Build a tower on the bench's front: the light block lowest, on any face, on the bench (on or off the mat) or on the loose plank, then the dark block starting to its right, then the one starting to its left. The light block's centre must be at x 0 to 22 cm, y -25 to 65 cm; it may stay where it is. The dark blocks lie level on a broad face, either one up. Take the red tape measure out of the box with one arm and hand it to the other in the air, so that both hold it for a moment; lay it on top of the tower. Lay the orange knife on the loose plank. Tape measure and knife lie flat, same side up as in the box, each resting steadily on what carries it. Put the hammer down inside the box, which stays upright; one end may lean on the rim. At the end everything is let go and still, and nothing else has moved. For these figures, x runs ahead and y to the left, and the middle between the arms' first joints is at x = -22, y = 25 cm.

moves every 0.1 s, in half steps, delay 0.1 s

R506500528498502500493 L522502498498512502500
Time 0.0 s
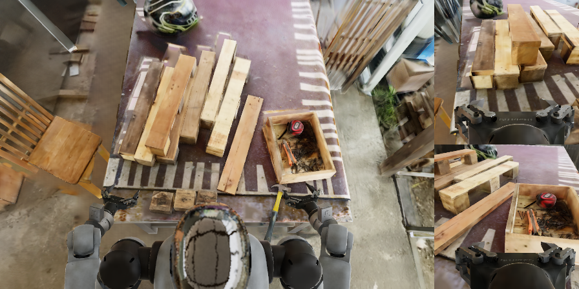C565 R577788340476554581597507524102e574746192 L410783340516560578598502478102e408736189

R510498555496504498493 L546504494496524504500
R512492577498502498487e576536568 L572506492495540508500
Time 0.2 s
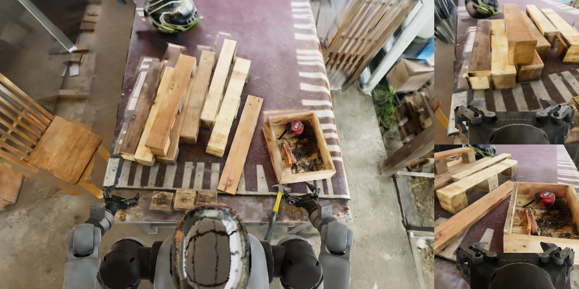C565 R578789343477556580597507523099e577748195 L413784339520561577596503473102e405735189

R512492581498502498491e626488567 L589508489493550511500e391448543
R517500587496502496484 L597508488491554511500e378446562
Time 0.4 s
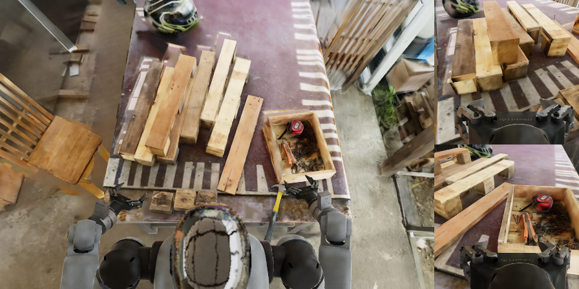C565 R580787351479556580597507521092e586750202 L421784338530563571590505458102e397731192

R515510589494502494489 L601508486491554509500
R517518585487500493484e651424617 L599508488493554509500
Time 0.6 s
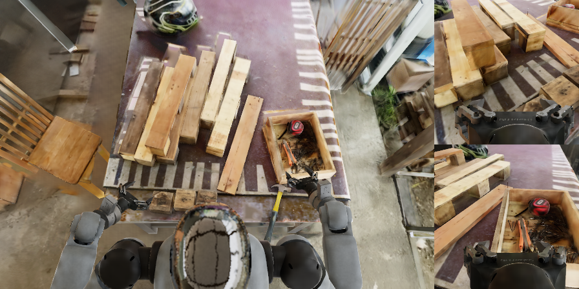C565 R582787360480558579598507519083e602746211 L432785336541567562580507441102e384726200

R514526577481498491490e643408631 L597510488493554511500
R517530565475494488488 L591516489491554511500e393454647
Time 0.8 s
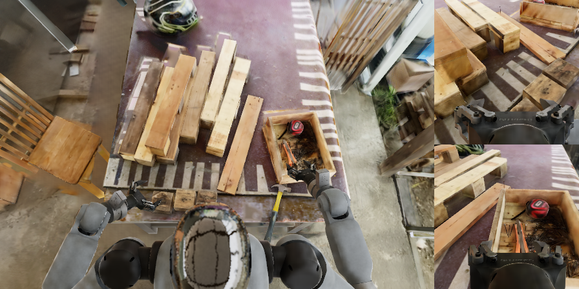C565 R583789369481562576598507518074e616738223 L443786335550570551566507426102e374724210

R516530555471492490492 L591518489491554511500e397436676
R520524545477494490492e568390625 L576520492493546511500
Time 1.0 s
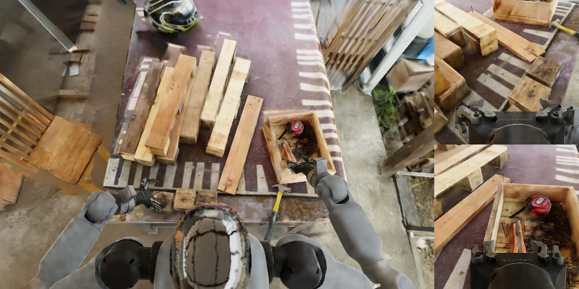C565 R583793374481570569598507520067e627728237 L453788333556573538550507414102e363719226

R521520535481496489495e540414599 L566520493495540508500
R514518523485496493495 L546518494497530508500
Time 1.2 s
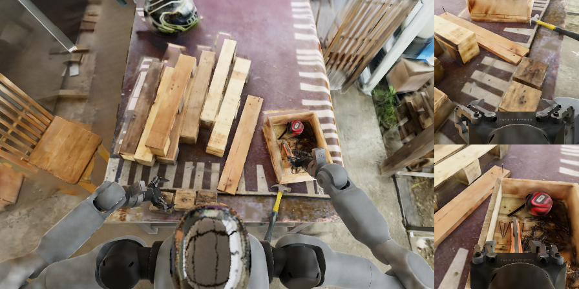C565 R584796378482575563597506522062e633718249 L462789331560576527535506406102e356710245

R514510521492498495500 L526518496497522508500
R505508516492498497500e507470542 L526518494494522506500
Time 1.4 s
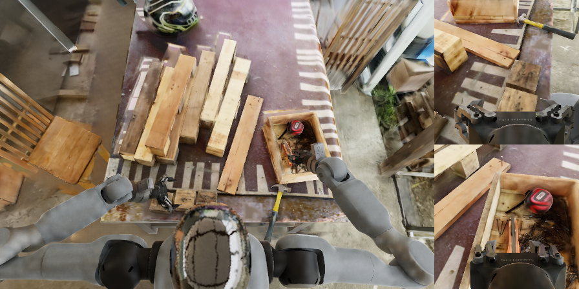C565 R585798380483579559597505523060e635713256 L467790330561577520525506403102e354694265

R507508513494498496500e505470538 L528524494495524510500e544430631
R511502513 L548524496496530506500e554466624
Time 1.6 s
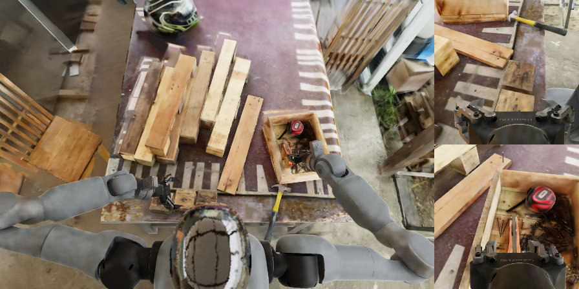C565 R585799380483581556597505523059e636711260 L469793329560579513517504401102e358678283

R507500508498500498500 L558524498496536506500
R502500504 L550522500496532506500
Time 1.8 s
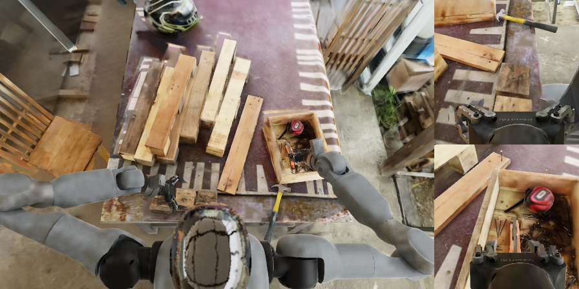C565 R586799381483581556597504524059e636710262 L475795328559581505505503400102e364674296

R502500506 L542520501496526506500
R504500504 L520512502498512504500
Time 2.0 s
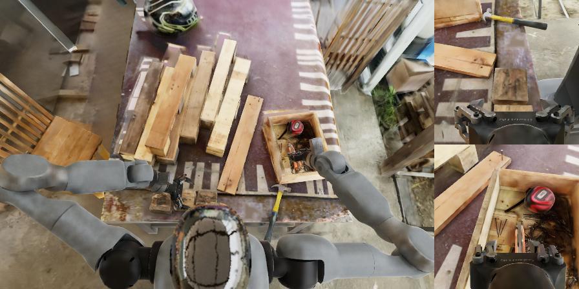C565 R586799382483582555597504524059e636709262 L479797327557582497493501400102e371672307

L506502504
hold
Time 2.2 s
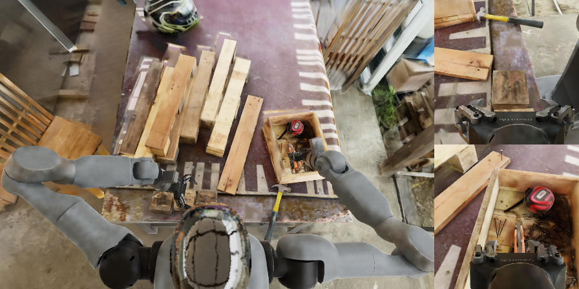C565 R586800382483582555597504524059e636709263 L481798327556583495490501401102e374672311

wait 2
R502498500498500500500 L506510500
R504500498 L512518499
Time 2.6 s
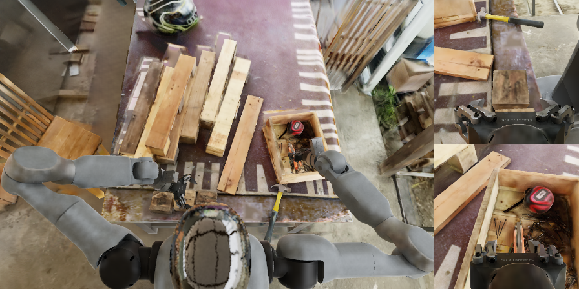C565 R586799382483582555597504524059e636709263 L481798327556583495490501400102e374672312

R508498497496500498500 L518526501500502498500
R510500495492498499500 L522530502
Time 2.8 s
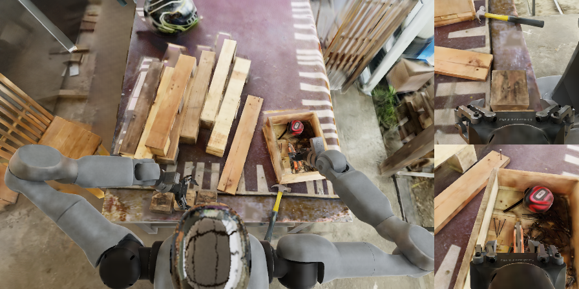C565 R587799382483582554597504524059e636707264 L483801327556582495490501400102e375673314

R512498497494498496500 L520532502
R514498497494500496500 L522530502
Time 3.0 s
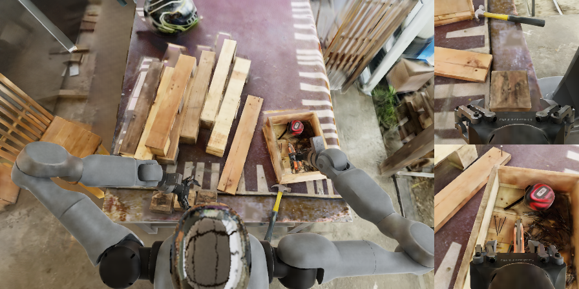C565 R587800381483584552597504524059e637704265 L485804326557582495490501401102e378675317

R510498495494500498500 L518526503
R512496497 L516520501
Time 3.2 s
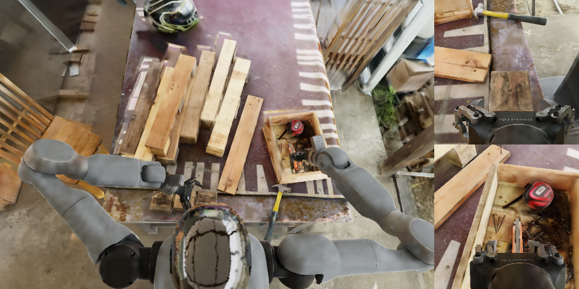C565 R588800380484585550597504524059e637702267 L487807326557582495490501401102e380677320

R510496497496500498500 L514516501
R508500493494500498500 L512516501
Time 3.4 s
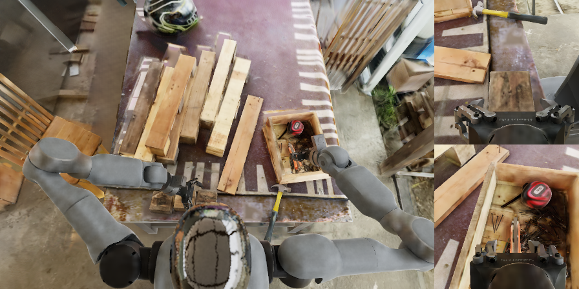C565 R589799380484586549597504524059e637700267 L488809326557582495490501401102e381679322

R508500495494498496500 L510516503
R508498497494498496500 L510514503
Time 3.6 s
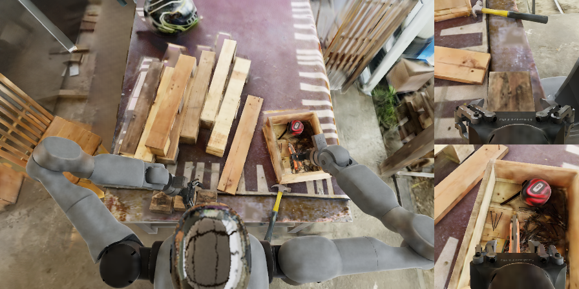C565 R590800379485587547597504524059e637697269 L489811326557582495490501401102e382680323

R510498495490500497500 L512514503
R514500495488500497500 L512514501
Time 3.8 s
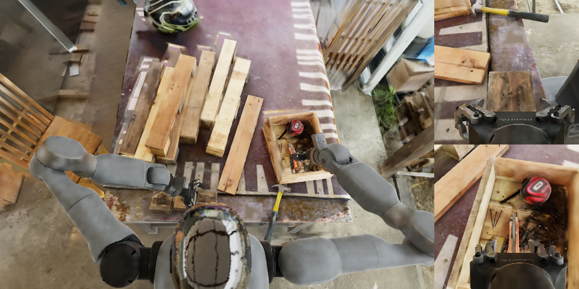C565 R590800379485588545597504525059e636694271 L490812326557582495490501401102e384681324

R518518503490498495500 L508508501
R521538506492498497500 L504502504
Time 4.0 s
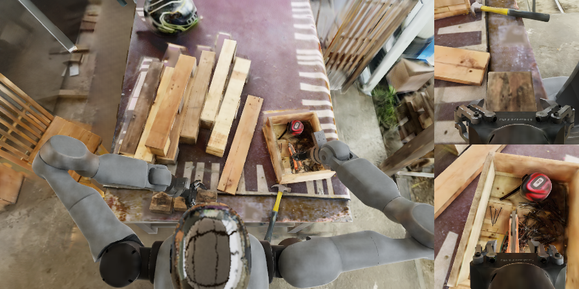C565 R591800378486590541597503525059e636689275 L491813325557582495490501401102e384682325

R511548507494500498500 L502498506
R507550510e482476556 L502498504
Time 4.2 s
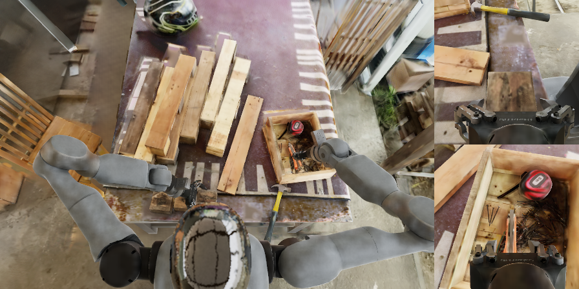C565 R593804380486591539597503526059e634688280 L491814326557582495490501401102e385683326

R499546510e480474556
R505540510
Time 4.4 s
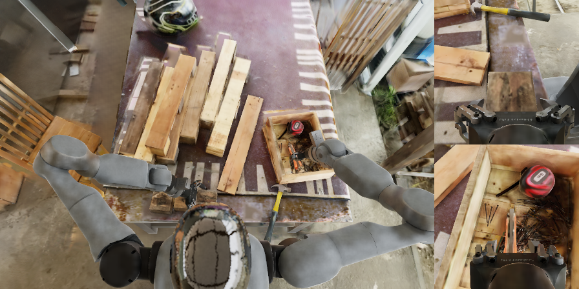C565 R592809381486591539597504525059e633686285 L491814326557582495490501401102e385683326

R504522504498500498460 L502500502500502500464
R504510496498500500460 L500500502500502500463
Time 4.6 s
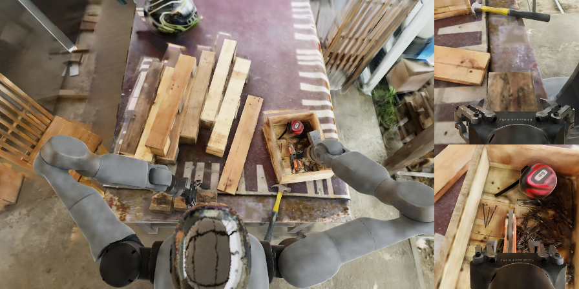C565 R592812382487591539597503525053e631685289 L492814326557582494489501401097e385683326

R504502496500500500466 L500500502500500500473
R506502496500500498485 L500500500500500500484
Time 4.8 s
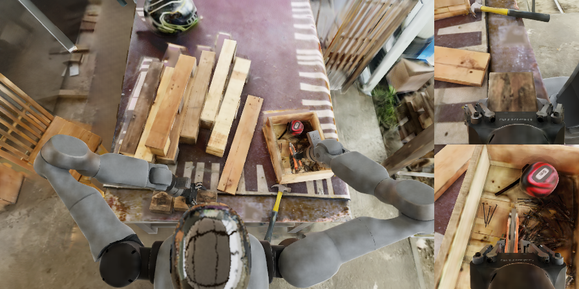C565 R592812382487591538597503526028e631685289 L492814326557582494489501401082e385683326

R506502496498500498486 L500500500500500500484
R506502496498500500486 L500500500500500500484
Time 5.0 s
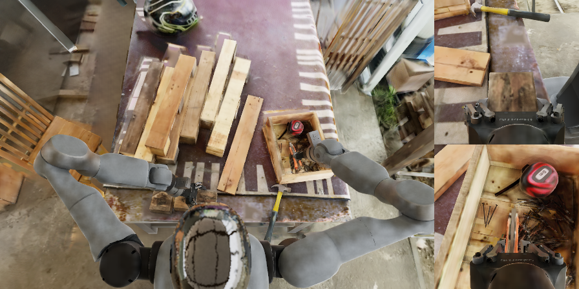C565 R592812382487591538597503526027e631685289 L492814326557582494489501401083e385683326

R506502496500502500486
R504474496 L502486500
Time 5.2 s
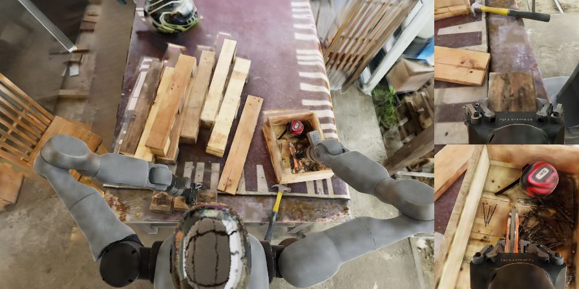C565 R592812382487591538597503526027e631685289 L492814326557582494489501401083e385682326

R504448496 L506474500
R495408508502504502490e507474465 L510460497
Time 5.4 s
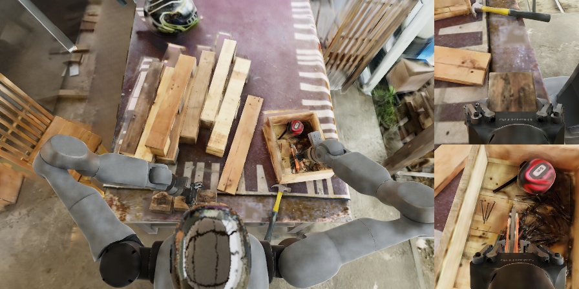C565 R593810380488592537597503525027e632684287 L492812326557582495490501401083e385682325

R491388511502508502490e503460466 L512454495
R465392513504516502490 L512442497e478478476
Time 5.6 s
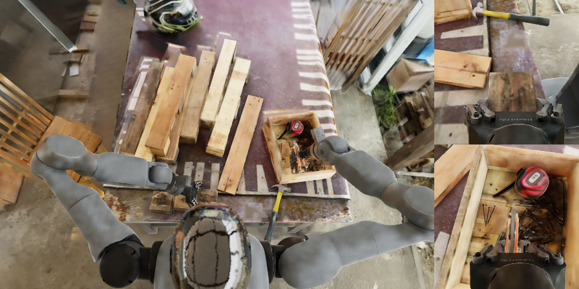C565 R594801380489592537597503522027e633682283 L492808326557582495490501401083e384679324

R441406511504522500490 L510432497500498500490e476476470
R396446504502518500490e472446548 L498430498
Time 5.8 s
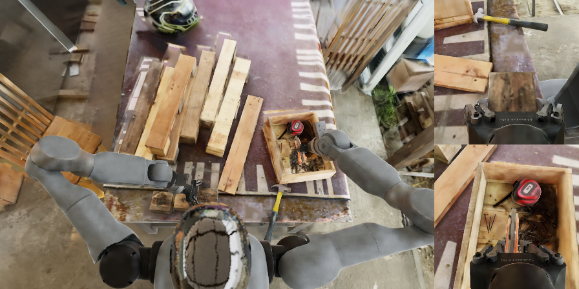C565 R591792381492592538599503513027e632678282 L493803327556583495490500400083e382677322

R366474508502516502490e454440586 L484432495
R357496499500516500490 L454462498500498500490
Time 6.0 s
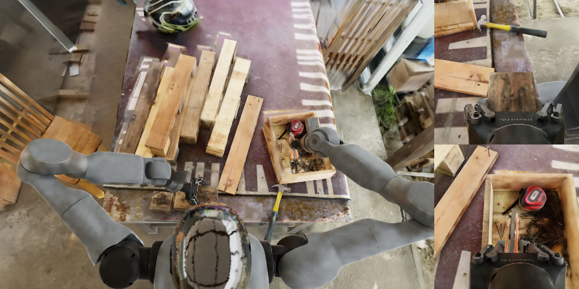C565 R580787383495592540600503505027e629673288 L492795327556582495491501400083e378674317

R357500499500518500490 L436486497
R354500499500516500490 L427500496
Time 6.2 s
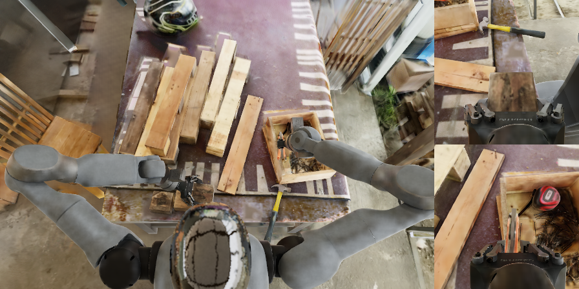C565 R567787383498592540600503496028e623668298 L486792327556583496491501400083e374672311

R356500501500516500490e428512608 L432500501498498498490
R358516501500520500490e426546608 L438502503e457518435
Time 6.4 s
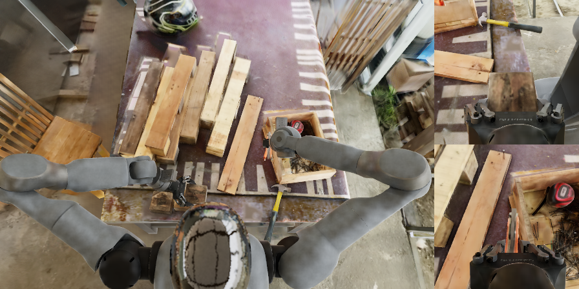C565 R553787383502591540599503488028e615667310 L479792326557582495491500400083e369672304

R357534499500522502490 L444502506e463520441
R386570499498522502490 L460500503
